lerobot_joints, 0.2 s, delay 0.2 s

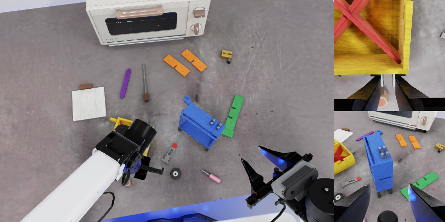R joints 26 28 30 -28 0 -1, 225 -198 190, 79 38 -47, 43 -90 0, 48. L joints -39 107 73 -55 0 -16, 258 92 34, 0 0 -100, -39 -92 0, 17. Camera 153 10 764, 34 -4 -94, -14 -99 0
{"right_j1.pos": 25.5, "right_j2.pos": 27.7, "right_j3.pos": 29.9, "right_j4.pos": -28.2, "right_j5.pos": -0.2, "right_j6.pos": -0.6, "right_grip.pos": 54, "left_j1.pos": -38.9, "left_j2.pos": 107.2, "left_j3.pos": 72.8, "left_j4.pos": -55.3, "left_j5.pos": 0.4, "left_j6.pos": -15.9, "left_grip.pos": 20}

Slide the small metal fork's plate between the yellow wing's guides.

{"right_j1.pos": 25.5, "right_j2.pos": 27.7, "right_j3.pos": 29.9, "right_j4.pos": -28.2, "right_j5.pos": -0.2, "right_j6.pos": -0.6, "right_grip.pos": 54, "left_j1.pos": -38.9, "left_j2.pos": 107.6, "left_j3.pos": 72.3, "left_j4.pos": -54.5, "left_j5.pos": 0.4, "left_j6.pos": -15.7, "left_grip.pos": 3}
